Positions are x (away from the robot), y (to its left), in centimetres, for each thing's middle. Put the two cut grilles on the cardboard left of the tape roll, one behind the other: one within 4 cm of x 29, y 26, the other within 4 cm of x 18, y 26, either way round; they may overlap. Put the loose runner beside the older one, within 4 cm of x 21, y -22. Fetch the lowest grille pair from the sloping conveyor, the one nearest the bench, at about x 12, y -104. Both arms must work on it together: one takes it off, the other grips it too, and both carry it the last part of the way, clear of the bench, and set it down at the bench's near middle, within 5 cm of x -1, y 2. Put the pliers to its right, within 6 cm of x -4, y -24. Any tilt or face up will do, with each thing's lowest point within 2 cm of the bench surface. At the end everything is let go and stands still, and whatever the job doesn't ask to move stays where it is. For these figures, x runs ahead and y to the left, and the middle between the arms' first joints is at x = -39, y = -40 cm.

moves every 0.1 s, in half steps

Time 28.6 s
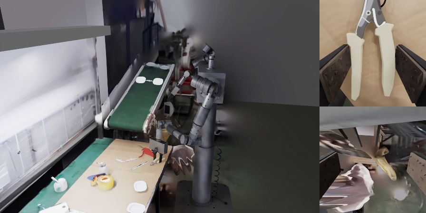C520 R518685808445583511516498599078e639664788 L493763657495600493423501564049e538677583

L500504500
hold
hold
hold
hold
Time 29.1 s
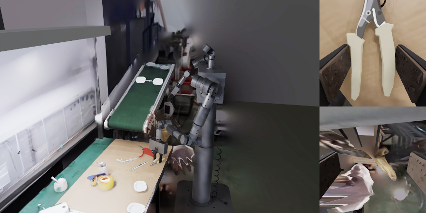C520 R518685808445583511516498599078e639664788 L493763657495600493423501564049e538677583

L499500501500500500530
L500498500500500500530
L500498500500500500514
L500498500
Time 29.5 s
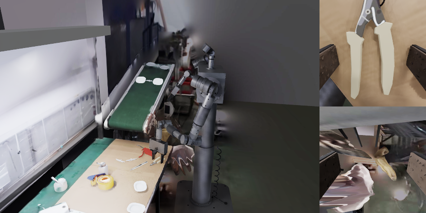C520 R518685808445583511516498599078e639664788 L493763658495600493423500564078e538677583

L500486500
L500476500
L500472500
L500476500
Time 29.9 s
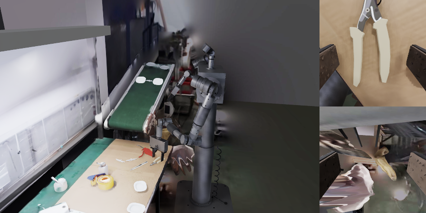C520 R518685808445583511516498599078e639664788 L493758659495600494424500564078e538677582

L500488500
hold
hold
hold
L487500484499494501500e499500493
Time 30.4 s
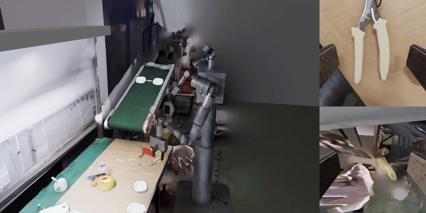C520 R518685808445583511516498599078e639664788 L493758658495600494423500564078e538676581

L457500444497474500500e500498477
L424500390499452499500e501498458
L404498345497436500500e504496441
L402492316494426500500e505492436
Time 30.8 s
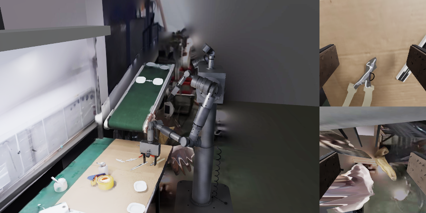C520 R518685808445583511516498599078e639664788 L476757633498600491404501529078e538676573

L409486307496424501500e505490436
L426482318497432503500e509490441
L451484352499446501500e509492455
L473488409499468501500e506494472
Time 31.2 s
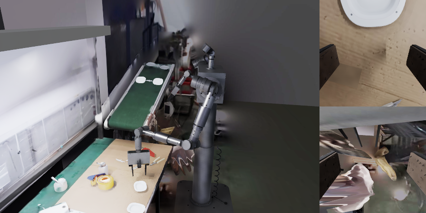C520 R518685808445583511516498599078e639664788 L462753598501599488401500484078e539674562

L492494466499488501500e503498489
L500500494
hold
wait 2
L501516496e506502503
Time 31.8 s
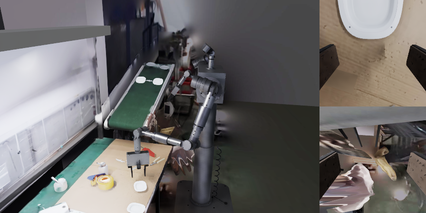C520 R518685808445583511516498599078e639664788 L462754595502599488402499481078e540674561

L507546487e515506510
L510552485e518508510
L507526493e508504506
L503504500
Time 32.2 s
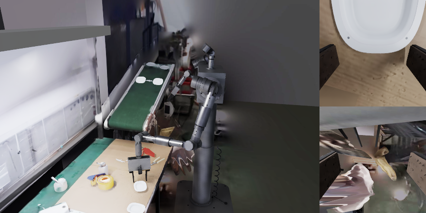C520 R518685808445583511516498599078e639664788 L464761593503599488402500480078e542675562

L500500500
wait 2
L499504496
L497506494
L496506493
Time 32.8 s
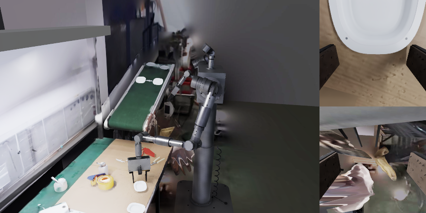C520 R518685808445583511516498599078e639664788 L463762593503599488402500481078e542675562

L497506491
L497506494
L500504494
L502500493
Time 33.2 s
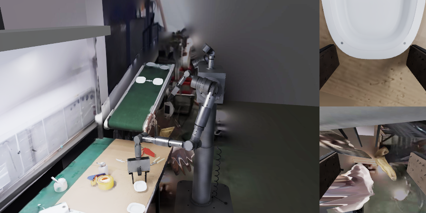C520 R518685808445583511516498599078e639664788 L463763592502599488402500481078e542675562

L502500493
L502500493
L503500494
L501500496
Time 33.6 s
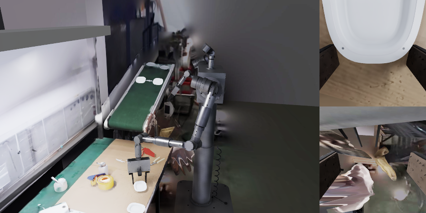C520 R518685808445583511516498599078e639664788 L463763590502599488402500481078e542675561

L500500494
L500500494
L500500494
L501502496
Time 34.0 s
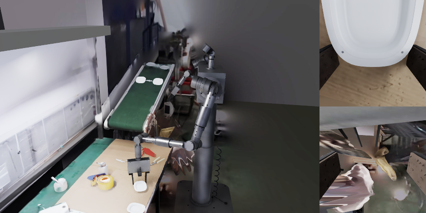C520 R518685808445583511516498599078e639664788 L463763589502599488402500481078e542674561

L501502496
L503500494
L502500493
L500500494
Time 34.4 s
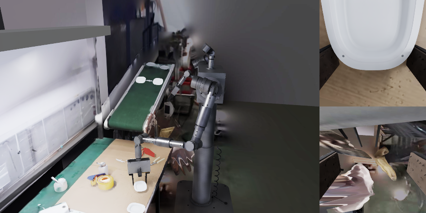C520 R518685808445583511516498599078e639664788 L463763588502599488402500481078e543674560

hold
hold
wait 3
L501500499500500500495
L501500499500500500495
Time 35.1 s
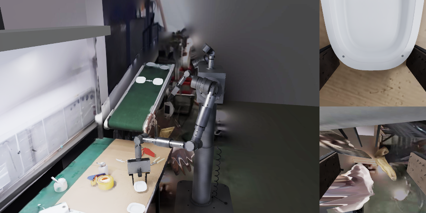C520 R518685808445583511516498599078e639664788 L464763588502599488402500481078e543674560

L500500500500500500492
L500500500500500500495
L500500500500500500495
L500488500500500500506
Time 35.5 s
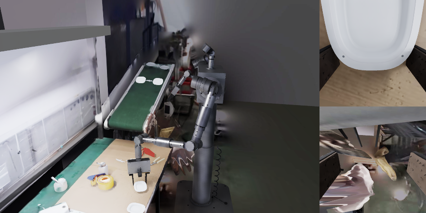C520 R518685808445583511516498599078e639664788 L463762588502599488402500481077e543674560

L500476500
L500474500
L500472500
L500474500
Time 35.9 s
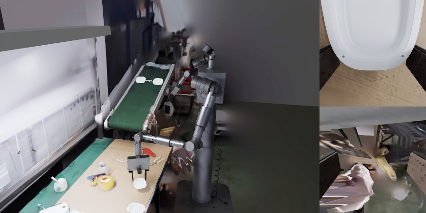C520 R518685808445583511516498599078e639664788 L463757588502599488402499481077e543674559

L500474500
L500472500
L500472500
L500474500
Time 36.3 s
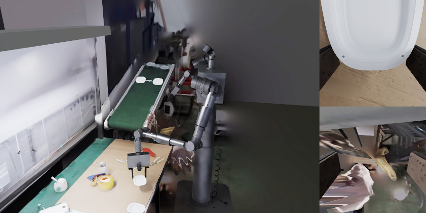C520 R518685808445583511516498599078e639664788 L463751588502599488402500481077e543674558

L500474500
L499486499
L499498499
L501500499
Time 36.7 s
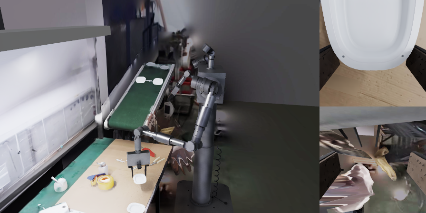C520 R518685808445583511516498599078e639664788 L463748588502599488402500481077e543673557

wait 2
L497500500e497500500
L494500497500506500500e496498499
L487502493501512499500e494498497
L479504490501514501500e489496497
L473504487501518501500e487496496
